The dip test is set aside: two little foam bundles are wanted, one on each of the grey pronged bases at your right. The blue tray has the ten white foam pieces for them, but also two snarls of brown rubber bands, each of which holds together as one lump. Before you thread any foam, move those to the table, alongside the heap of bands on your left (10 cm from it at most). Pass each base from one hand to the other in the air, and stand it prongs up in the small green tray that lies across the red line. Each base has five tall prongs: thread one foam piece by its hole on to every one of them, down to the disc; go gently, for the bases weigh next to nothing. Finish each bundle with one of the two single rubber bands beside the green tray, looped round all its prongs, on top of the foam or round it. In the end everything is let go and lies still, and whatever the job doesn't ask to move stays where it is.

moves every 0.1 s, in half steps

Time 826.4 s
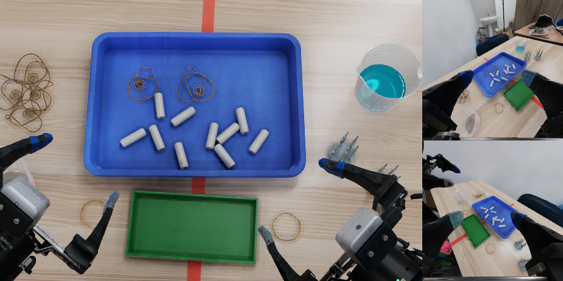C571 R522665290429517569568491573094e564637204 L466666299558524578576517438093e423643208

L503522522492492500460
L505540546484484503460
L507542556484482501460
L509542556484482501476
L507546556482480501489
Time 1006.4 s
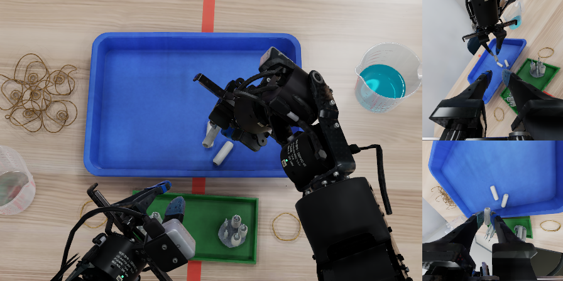C571 R502704322456589513578545457011e539653263 L491688297549538579554557439020e417651238

R471462454488490533500
R471466452488492533500
R484482471493496518500 Le505504486
R486486473493496516500 Le507504484
R482482469491494521500
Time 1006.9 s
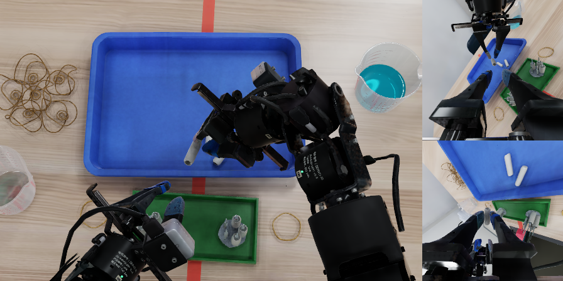C571 R495697313436577503569558457011e541655259 L490688297549538578555557438020e418651236

R482484469491494519500
R491492483497496510500
R493492484497496510500
R493492482495498510500
R493494482495498510500
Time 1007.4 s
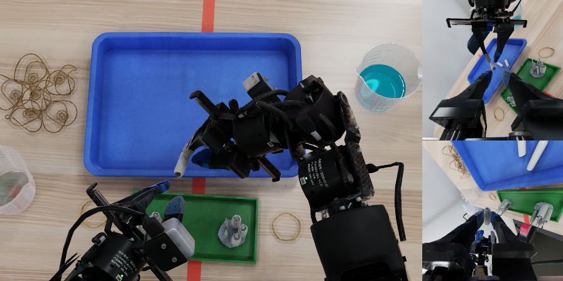C571 R492695309429570498564563456011e542656257 L490688297549538579555557439020e418651236

R493494484496498508500
R495494486496498508500 Le505504488
R493494486496498508500 Le507504488
R495494486496498508500
R495496486496498506500
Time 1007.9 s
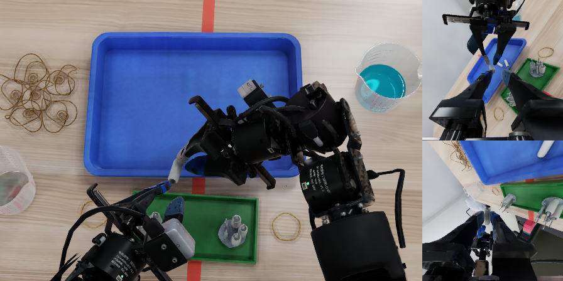C571 R490693306424564494560567456011e542656256 L491688297549538578555557438020e418651235

R500498492
hold
hold
hold
hold
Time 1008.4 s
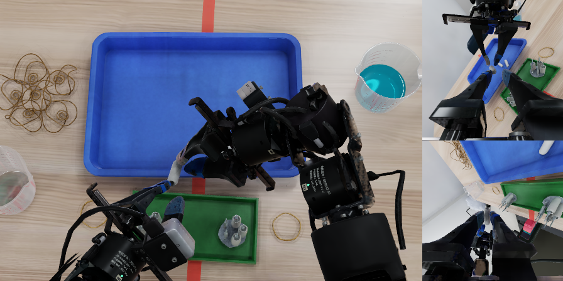C571 R490692305423564494559567456011e542656255 L490688297549538578555557438020e419652234

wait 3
L500502504508494502500
L498502508516488503500
L496506508518486503500
L496508506518486505500
L498510506510492503500e530514474
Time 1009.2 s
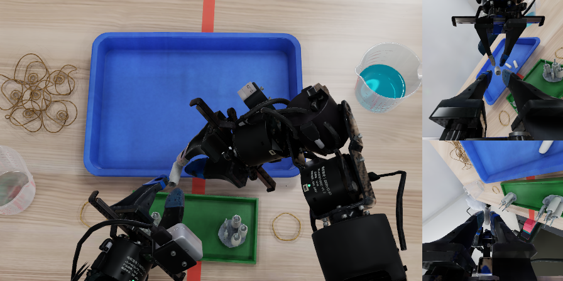C571 R490692305423564494559567455011e542656255 L490688299541527587558567453020e423654232

L502510508e525510476
L497508516
L501506516
L500504508
L500500506
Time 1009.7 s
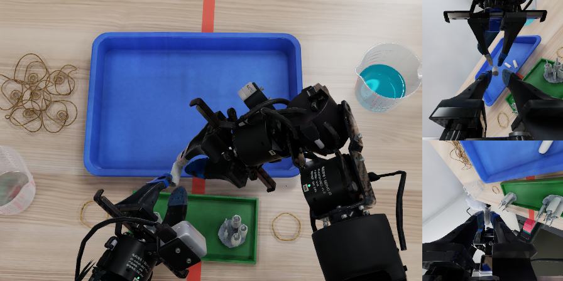C571 R490692305423564494559567455011e542656255 L490690301540527588558567453020e426656230

hold
L500498504
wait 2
L500498502500500500488
L500498500500500500488
L500500500500500500494
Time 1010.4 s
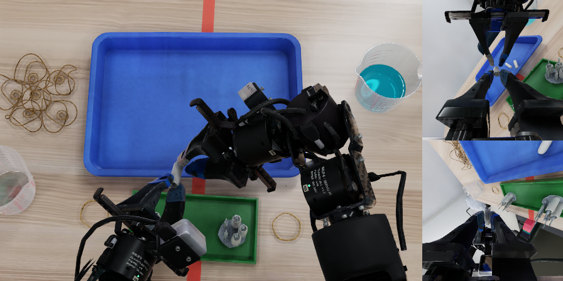C571 R490693305423564494559567455011e542656255 L490690301540527588558567453013e427656230

hold
hold
hold
L500500500500500500505
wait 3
R498500500500500500509
R498500500500500500509
R502502502502500500506
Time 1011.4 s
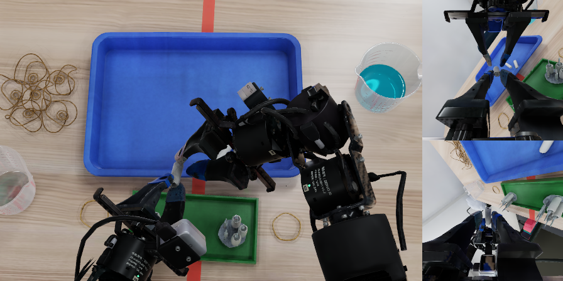C571 R490692305423563494559567455019e542656255 L490690301540527588558567453013e426656230

hold
hold
hold
R510492499 L497494490
R522484501 L497488478
R526484502512490495500 L497490476484502503500
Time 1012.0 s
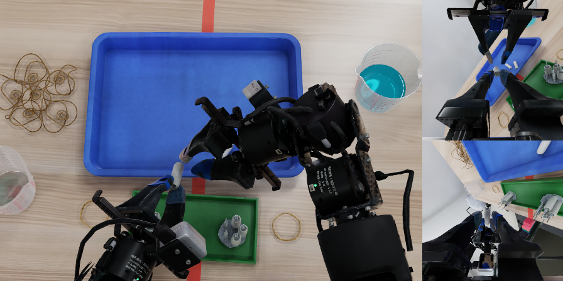C571 R492691305423564494560568457019e543656255 L490689300540529587558566452013e426655229

R522486505523482491500 L495496480468504508500e485488487
R518486505531478490500 L497490484466504506500e488490493
R516488503531478490500 L493490486468502506500
R518492503531478488500 L493494486466504508500
R520494503531478488500 L491492489466506508500
